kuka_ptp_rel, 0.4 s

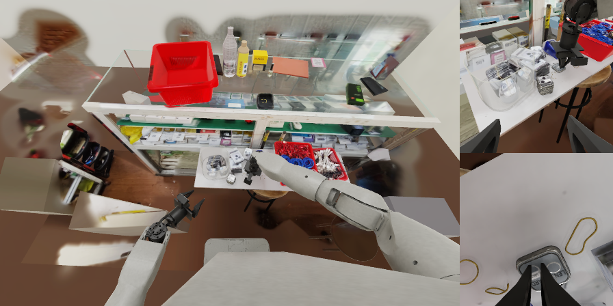R joints -36 -24 74 63 54 18 58, 537 -82 21, 4 2 -100, 44 90 3, 9. L joints -39 23 1 -110 9 -3 29, 347 208 200, 74 -58 -34, -61 -79 0, 66. Torso joints -125. Base. Head 0 60. Camera 160 59 930, 50 0 -87, 0 -100 0

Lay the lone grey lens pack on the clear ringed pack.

R: PTP_REL {A1 1.30, A2 -1.48, A3 0.23, A4 2.68, A5 -0.22, A6 -0.94, A7 1.45}
L: GRIP(65.7)
